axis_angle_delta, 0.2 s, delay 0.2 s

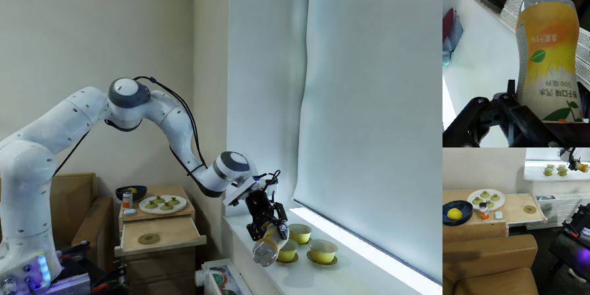R 451 -521 183, -44 -67 -60, -11 70 -71, 60. Camera -204 -847 558, 77 62 -13, 62 -78 -1

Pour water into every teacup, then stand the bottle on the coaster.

position: 1.1 0.2 -0.3; rotation: 0.18 -0.98 -0.02 33.1; gripper: 2.0
